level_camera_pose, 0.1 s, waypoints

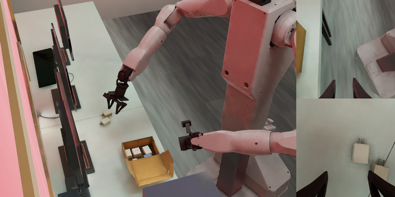R -193 1444 1591, -35 88 -33, -72 -2 70, 57. L 184 1416 1315, -16 75 64, 97 -1 25, 23. Base. Head -44 60. Camera 1548, 0 65 76, 100 0 0
R452861648465588467428498570057 L546854579484575564597499525023 B500500500 E500500

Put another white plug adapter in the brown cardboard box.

R450868651463588469434499575058 L546854579484575564597499525024 E502500
